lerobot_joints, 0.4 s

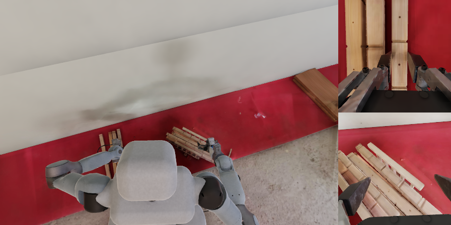R joints -96 54 38 105 27 -20 -14, 404 -336 185, 75 21 -62, 27 -96 0, 101. L joints 34 -38 50 -89 -103 6 -45, 394 292 25, 36 9 -93, 23 -97 -1, 24. Camera -93 -44 1509, 48 -3 -88, -3 -100 2
{"right_j1.pos": -95.8, "right_j2.pos": 54.0, "right_j3.pos": 37.8, "right_j4.pos": 105.4, "right_j5.pos": 26.8, "right_j6.pos": -20.1, "right_j7.pos": -13.6, "right_grip.pos": 100, "left_j1.pos": 34.2, "left_j2.pos": -37.9, "left_j3.pos": 50.1, "left_j4.pos": -89.3, "left_j5.pos": -103.2, "left_j6.pos": 5.8, "left_j7.pos": -45.3, "left_grip.pos": 24}

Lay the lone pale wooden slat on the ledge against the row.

{"right_j1.pos": -95.8, "right_j2.pos": 54.0, "right_j3.pos": 37.8, "right_j4.pos": 105.4, "right_j5.pos": 26.8, "right_j6.pos": -20.1, "right_j7.pos": -13.6, "right_grip.pos": 100, "left_j1.pos": 35.0, "left_j2.pos": -37.8, "left_j3.pos": 49.2, "left_j4.pos": -89.1, "left_j5.pos": -102.7, "left_j6.pos": 5.8, "left_j7.pos": -44.6, "left_grip.pos": 38}
